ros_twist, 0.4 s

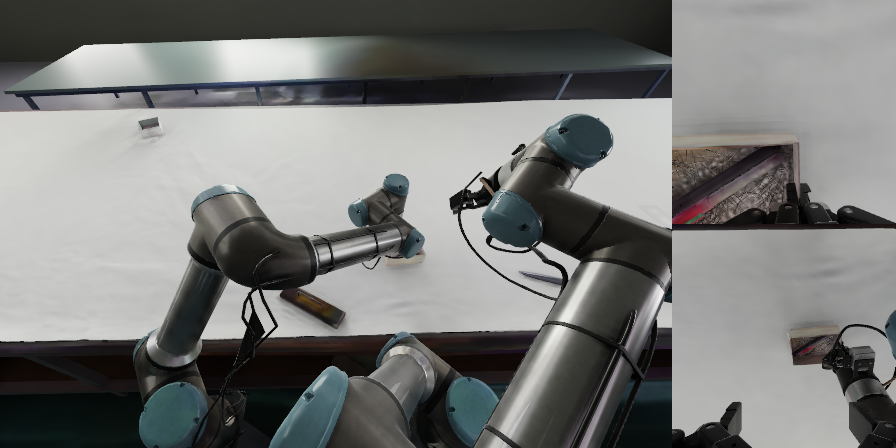R 374 -361 412, 47 1 -88, 0 100 1, 88. L 525 -207 66, 0 0 -100, -10 99 0, 3. Camera -106 -27 888, 68 0 -73, -2 -100 -1

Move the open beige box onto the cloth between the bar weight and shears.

right_twist: {linear: {x: 0.000, y: 0.000, z: 0.000}, angular: {x: 0.00, y: 0.00, z: 0.00}}
right_gripper: {position: 0.088}
left_twist: {linear: {x: -0.086, y: -0.081, z: -0.002}, angular: {x: 0.00, y: 0.00, z: 0.00}}
left_gripper: {position: 0.000}
